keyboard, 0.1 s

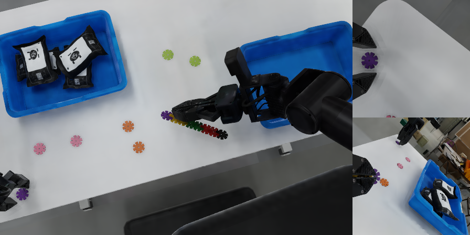R 5 895 217, -88 47 -5, 27 57 78, 2. L -413 987 24, 0 100 0, 58 0 82, 43. Camera 1008, 0 97 22, 100 0 0

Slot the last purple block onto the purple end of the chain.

R> x2 L> a1 f2
